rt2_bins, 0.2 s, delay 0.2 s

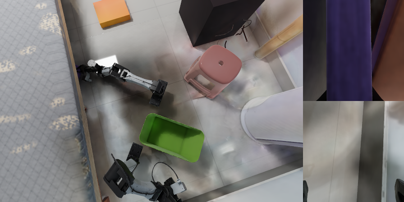R 344 -318 203, 69 1 -73, 59 -58 56, 94. L -715 198 74, -87 -49 -1, 4 -11 99, 24. Camera 47 -11 1180, -7 18 -98, 93 36 0

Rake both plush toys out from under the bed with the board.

0 128 128 128 128 128 128 9 139 121 127 127 128 149 255
